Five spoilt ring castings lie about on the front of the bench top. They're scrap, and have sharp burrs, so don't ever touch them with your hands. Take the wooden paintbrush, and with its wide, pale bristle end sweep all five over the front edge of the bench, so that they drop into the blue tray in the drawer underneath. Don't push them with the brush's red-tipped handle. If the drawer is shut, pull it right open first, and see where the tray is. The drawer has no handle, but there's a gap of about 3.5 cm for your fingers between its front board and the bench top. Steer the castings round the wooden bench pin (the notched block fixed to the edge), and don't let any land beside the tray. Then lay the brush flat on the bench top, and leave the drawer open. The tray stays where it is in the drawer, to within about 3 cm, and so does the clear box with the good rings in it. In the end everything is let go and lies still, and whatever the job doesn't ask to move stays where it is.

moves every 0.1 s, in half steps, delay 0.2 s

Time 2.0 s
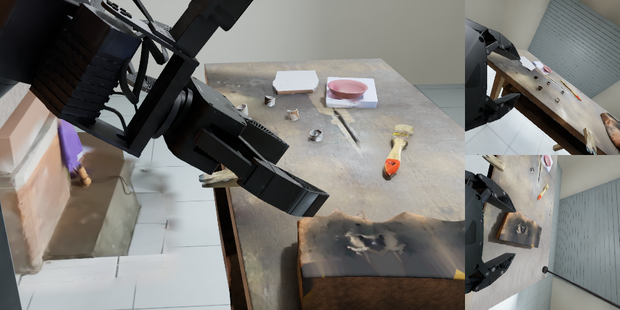C526 R523569378578558521526500403103e402557390 L475590532592539506472576441090e360502531

L508570492528504489500e527578524
L512568493527504487500e534580534
L514570485528508487500
L515570490528506489500
L516570494528504489500e547582511
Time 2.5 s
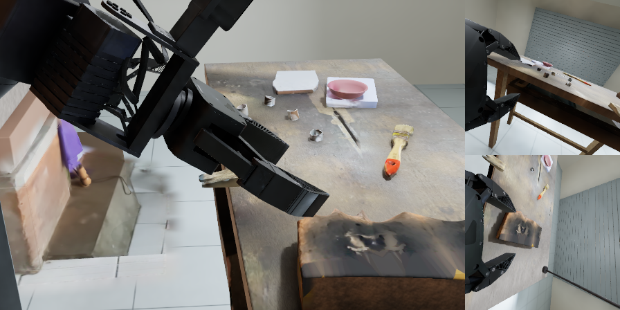C526 R523569378578558521526500403103e402557390 L475607531596526511479591465090e366519536

L514564494526504488500e552576516
L514554485522506489500
L513544491519504493500
L510526494509502496500e528530510
L507520496507502496500e526526518
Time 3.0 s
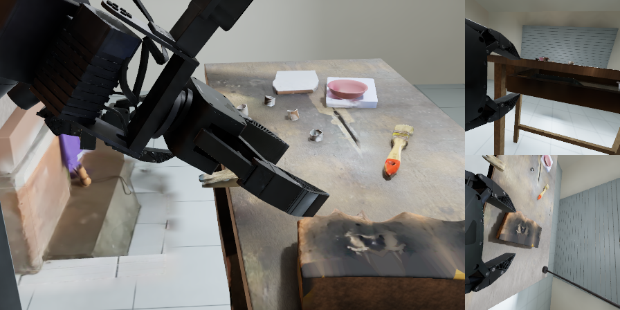C526 R523569378578558521526500403103e402557390 L477622530598515512486598487090e376535536

L505522495509504496500
L505524495509502496500
L507518496507500496500
L505514495505500497500e522518510
L505512497e520514516
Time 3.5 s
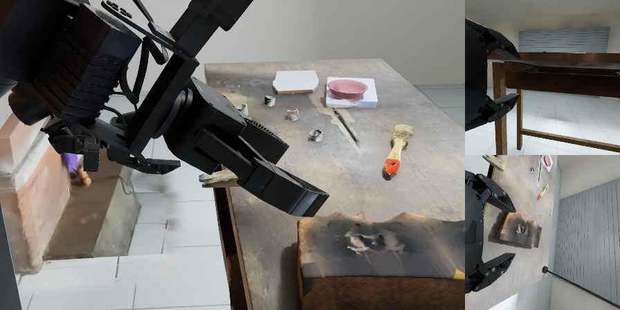C526 R523569378578558521526500403103e402557390 L478627529599511513489599494090e381541537

L504512495504504499500
L502510499505502497500
L503510497505502497500
L504508495
L503504497e510506509
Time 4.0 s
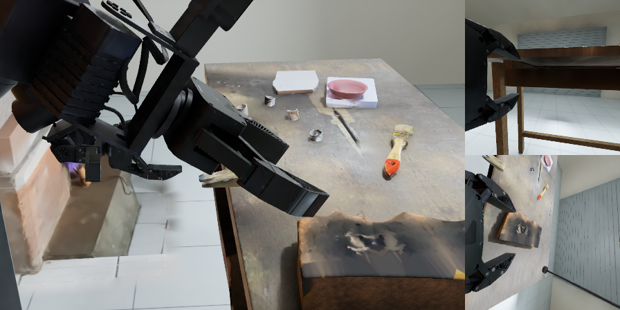C526 R523569378578558521526500403103e402557390 L479630529599509512491600498090e385544538

Le508502510
hold
hold
hold
hold
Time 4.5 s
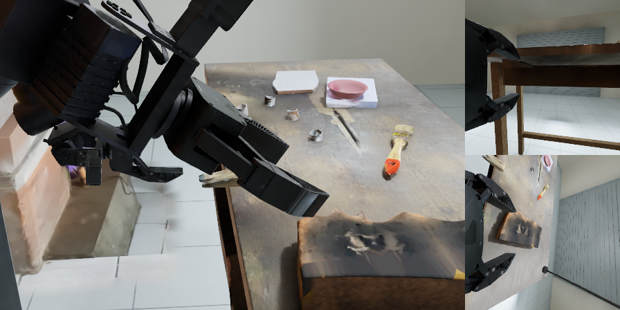C526 R523569378578558521526500403103e402557390 L479630529599509512491600499090e387546538

L524500502
L546502504
L560502508
L562502509
L562502509
L560502508
L536500506500500500460e523512515
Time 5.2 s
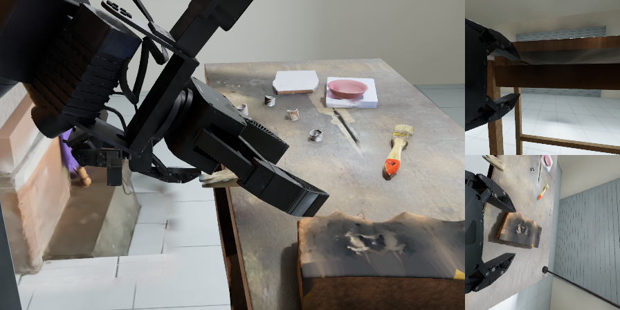C526 R523569378578558521526500403103e402557390 L492631530599509512491600499090e391549539

L514500504500500500460e513504512
L503500497500502500460
L502498499501500498460
L502498499501500498460
L502498499500500500460
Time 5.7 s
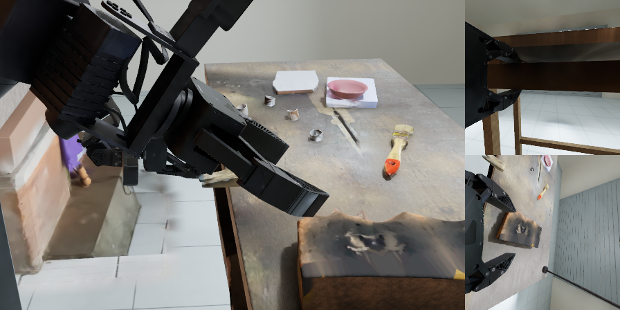C526 R523569378578558521526500403103e402557390 L496632531599509512491600499070e394551541

L498498499
L492498498
L490500497
L486500496
L484498498
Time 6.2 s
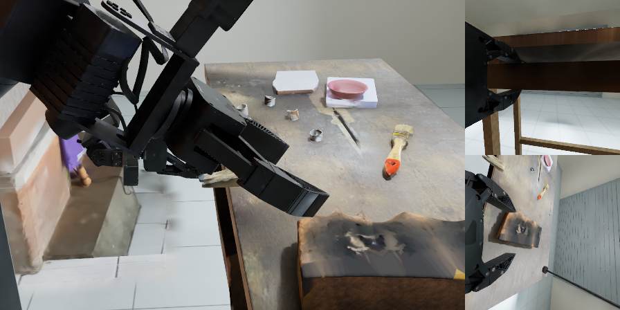C526 R523569378578558521526500403103e402557390 L496632531599509512491600499070e394550541

L480498497
L478500496
L478500496e498496508
L474498495e497494510
L474498495
L466500495
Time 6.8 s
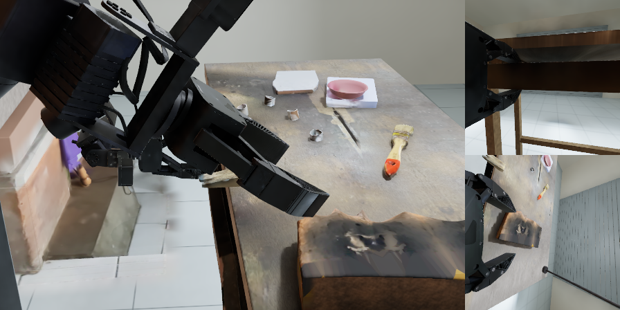C526 R523569378578558521526500403103e402557390 L493632531599509513491600499070e393550541

L458500493
L446498492
L438498491
L430500491
L426500490
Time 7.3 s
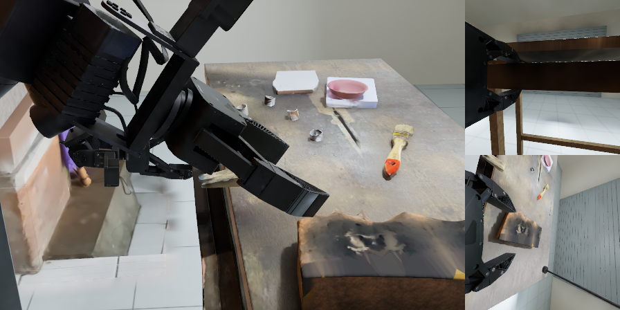C526 R523569378578558521526500403103e402557390 L484632530599509512491600499070e391548541

L424500490
L422500489
L422500489
L423500487
L423500487
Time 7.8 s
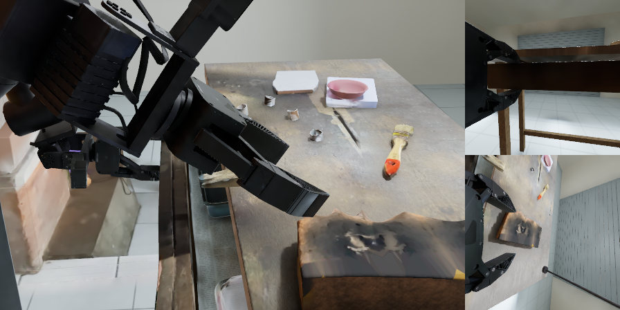C526 R523569378578558521526500403103e402557390 L469632528599508512492600499070e386545539

L421500487e487490494
L423500487e487490494
L431500487
L447500490
L453500491
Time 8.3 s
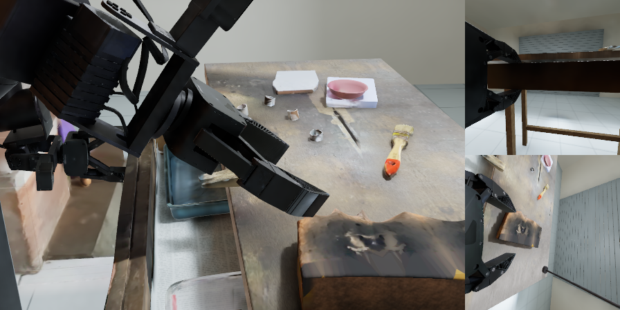C526 R523569378578558521526500403103e402557390 L453631526599508513492600499070e383543537

L457500490
L459500491
L465500492
L467500491
L471500492
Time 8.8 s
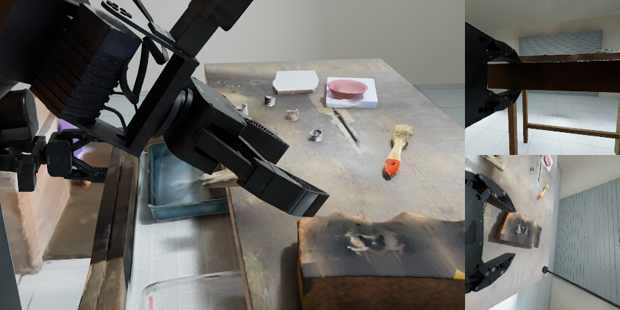C526 R523569378578558521526500403103e402557390 L447631526599508513492600499070e382542536

L473500493
L473500493
L475500493
L475500493
L475500493
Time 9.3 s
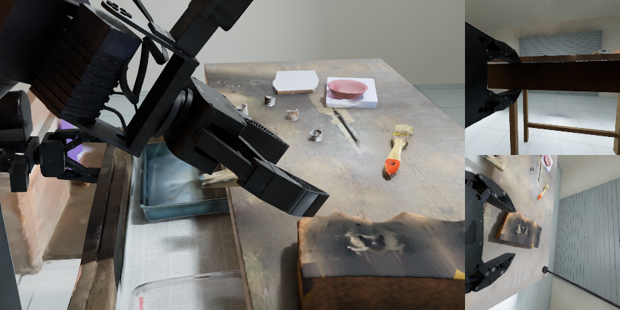C526 R523569378578558521526500403103e402557390 L444631525599508513492600499070e382542535

L477500492499500502524
L483500493499500502524
L485500494499500502521
L494500500502500501510
L494502500
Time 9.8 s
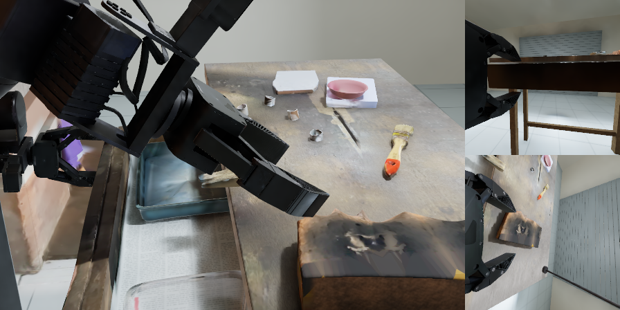C526 R523569378578558521526500403103e402557390 L441631524599508512492600498091e381542534

L496502499
hold
hold
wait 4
R513506527500492500460 L488500499499500504500
R527514553498484501460 L476500498498500508500
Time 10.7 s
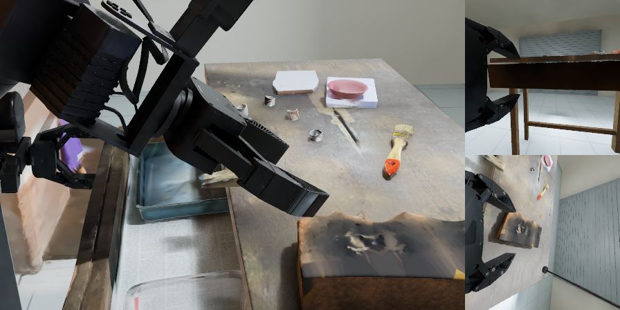C526 R523569378578558521526500403103e403557389 L440631524599509512491600499093e381541534

R531516560498482501460 L469500498499500510500
R531514562499482502467 L467500499499502510500
R533514563499482502484e531498461 L468500497497502510500
R533514561498482501492e531498461 L469502498499500510500
R530516558498482501500 L468502495499500510500
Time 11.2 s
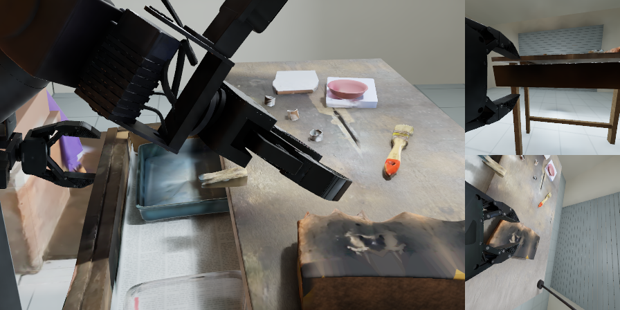C526 R531573393574560532539500408053e408558385 L434631524598515512485599498093e378538535

R533516563498482501500 L468500495497500510500
R533514561498482501500 L468500497497500510500
R533512563498482501500 L481500501
R533514563498480501500 L492502500
R531514560498482501500
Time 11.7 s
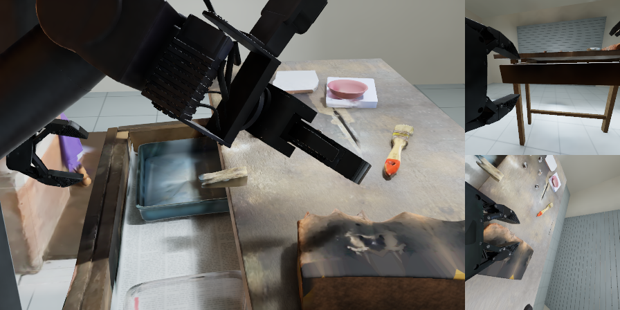C526 R538577408567562541553499415051e418558378 L427631523597522512478598497093e375535535

R531514560498482501500
R534514565499480502500
R534512559498482501500
R531512560498482499500
R532512565498480499500
